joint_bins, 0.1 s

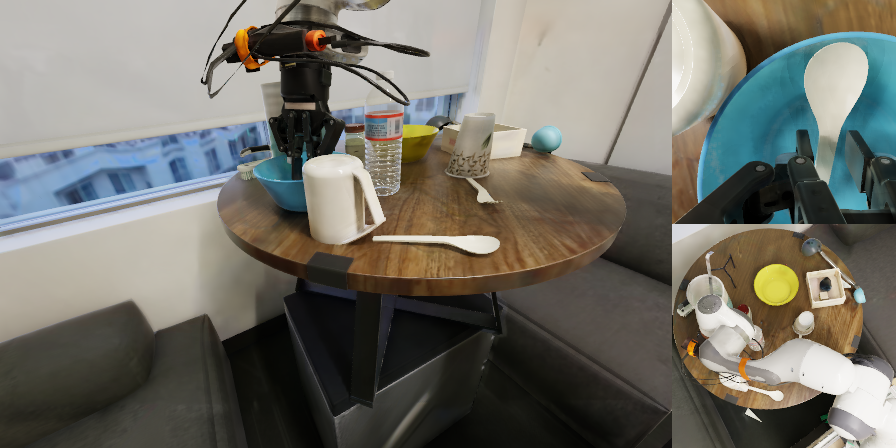R joints 9 21 15 -94 7 114 88, 592 294 56, -9 21 -97, 92 39 0, 28. Camera 205 489 191, 74 -48 -48, -57 -82 -7

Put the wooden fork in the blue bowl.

128 128 128 128 128 128 128 78
